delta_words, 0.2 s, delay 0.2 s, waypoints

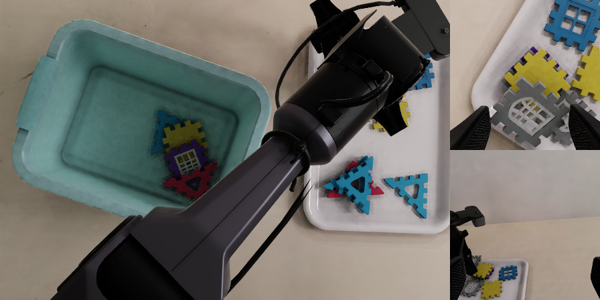R 381 504 -90, -7 12 99, 99 12 6, 100. L 196 670 133, 19 97 17, 53 4 -85, 63. Camera 729, 7 100 5, 100 -7 0

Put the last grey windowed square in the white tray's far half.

R right 0 tipaway 0 L right 16 down 8 away 4 tipaway 1 tipright 2 close 6
